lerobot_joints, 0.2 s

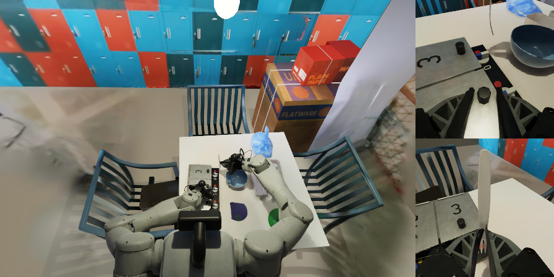R joints -41 -43 29 -70 42 10 45, 555 -123 135, 38 75 -53, 89 -45 0, 9. L joints 61 -57 -20 -107 -67 25 44, 435 -39 75, 68 -38 -63, -45 -89 4, 35. Camera -123 -10 1219, 62 -2 -78, -1 -100 2
{"right_j1.pos": -41.3, "right_j2.pos": -43.0, "right_j3.pos": 28.9, "right_j4.pos": -69.6, "right_j5.pos": 41.7, "right_j6.pos": 10.0, "right_j7.pos": 44.8, "right_grip.pos": 11, "left_j1.pos": 60.8, "left_j2.pos": -57.3, "left_j3.pos": -19.6, "left_j4.pos": -107.4, "left_j5.pos": -66.6, "left_j6.pos": 24.7, "left_j7.pos": 44.3, "left_grip.pos": 43}

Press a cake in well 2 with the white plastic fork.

{"right_j1.pos": -41.3, "right_j2.pos": -43.0, "right_j3.pos": 28.9, "right_j4.pos": -69.6, "right_j5.pos": 41.8, "right_j6.pos": 10.0, "right_j7.pos": 44.8, "right_grip.pos": 0, "left_j1.pos": 60.6, "left_j2.pos": -57.6, "left_j3.pos": -19.8, "left_j4.pos": -108.2, "left_j5.pos": -67.0, "left_j6.pos": 25.9, "left_j7.pos": 45.6, "left_grip.pos": 44}
